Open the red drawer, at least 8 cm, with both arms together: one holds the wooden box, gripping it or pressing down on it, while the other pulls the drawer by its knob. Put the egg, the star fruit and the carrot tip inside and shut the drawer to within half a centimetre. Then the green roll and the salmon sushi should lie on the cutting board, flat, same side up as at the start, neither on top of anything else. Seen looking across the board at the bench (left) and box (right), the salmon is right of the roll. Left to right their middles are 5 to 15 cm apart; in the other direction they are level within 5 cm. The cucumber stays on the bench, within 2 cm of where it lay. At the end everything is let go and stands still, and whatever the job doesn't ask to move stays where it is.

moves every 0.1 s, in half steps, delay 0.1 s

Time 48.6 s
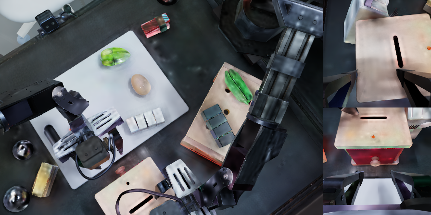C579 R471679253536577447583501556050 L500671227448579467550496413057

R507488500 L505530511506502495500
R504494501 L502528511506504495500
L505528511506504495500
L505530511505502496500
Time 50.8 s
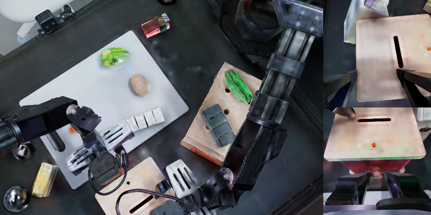C579 R476685246537577447583498556024 L500671227448579467550496413057

R500506503500500500487 L503526510505502496500
R490506517 L503530512506502495500
R480504530 L502528511506502495500
R466504550 L505528511506502495500
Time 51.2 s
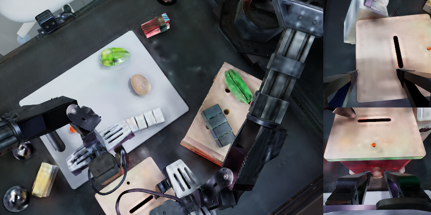C579 R476685247537576447583498556024 L500671227448579467550496413057

R453506567 L505528511504502495500
R450504575 L503528510505502496500
R447504575 L503528510504504495500
R450504568 L503526510505504496500
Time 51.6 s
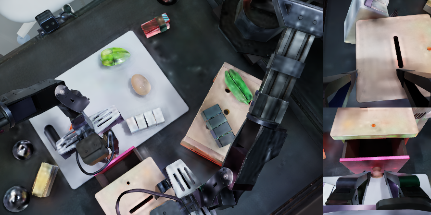C579 R469685256538576447583498556024 L500671227448579467550496413057

R454504566 L505528511506502495500
R463504554 L503530512506502495500
R470502545 L505528511506502495500
R480504527 L503528510504502495500
